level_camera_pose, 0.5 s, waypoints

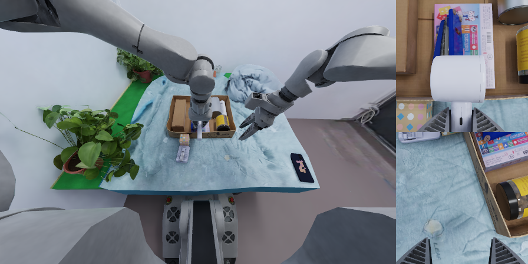R 226 463 341, -29 95 7, 26 1 97, 69. L 14 482 401, 1 97 25, 100 0 -1, 24. Base. Head 0 54. Camera 647, 1 81 59, 100 -1 0
R557616335471595507526501597069 L503621350501597525600500499024 B500500500 E500500

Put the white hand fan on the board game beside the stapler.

R557616335471595507526501597070 L513626380501596527600499500018 E500499
